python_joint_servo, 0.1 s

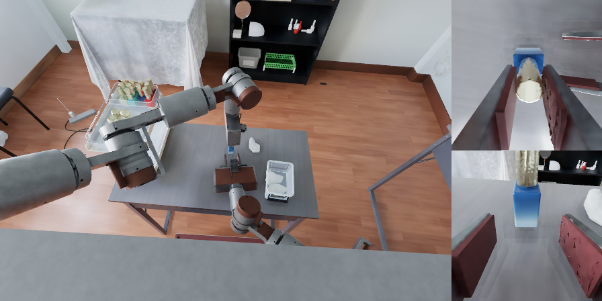R joints 113 -99 -145 -67 -55 48 78, 503 2 36, 94 12 -31, 13 -99 0, 45. L joints -138 -115 152 -42 -31 87 25, 550 8 94, 0 0 -100, -99 -13 0, 17. Torso joints 84. Base. Head 3 58. Camera 61 2 790, 53 3 -85, 6 -100 0
right.servo_j([1.971, -1.726, -2.538, -1.163, -0.952, 0.837, 1.355])
right.gripper.move(0.045)
left.servo_j([-2.412, -2.000, 2.645, -0.726, -0.549, 1.513, 0.435])
left.gripper.move(0.017)
torso.move(0.084)
base.move(0.000, 0.000, 0.000)
head.move(0.052, 1.012)

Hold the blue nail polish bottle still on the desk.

right.servo_j([1.986, -1.733, -2.538, -1.134, -0.955, 0.828, 1.370])
right.gripper.move(0.044)
left.servo_j([-2.412, -2.000, 2.654, -0.713, -0.555, 1.499, 0.436])
left.gripper.move(0.012)
